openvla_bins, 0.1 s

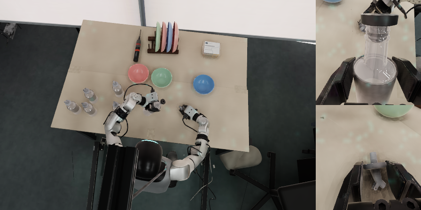R 149 22 1400, -66 -45 60, 63 -77 11, 32. L 1 5 1295, 77 25 59, 7 88 -47, 53. Camera 1367, 0 -29 -96

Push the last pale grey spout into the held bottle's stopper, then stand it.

128 128 125 128 128 130 67 128 128 128 128 128 128 133
